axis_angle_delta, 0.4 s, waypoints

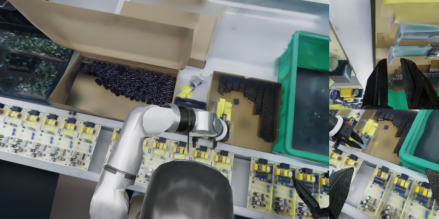R 161 -275 249, 72 34 -61, 38 -92 -6, 82. L 276 -107 57, 14 -46 -88, 99 7 12, 14. Camera 50 34 766, 36 9 -93, 22 -98 -1

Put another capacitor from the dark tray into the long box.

right position: 0.0 0.0 0.0
left position: 0.0 0.3 2.7; rotation: 0.11 0.17 0.98 3.9; gripper: 1.5
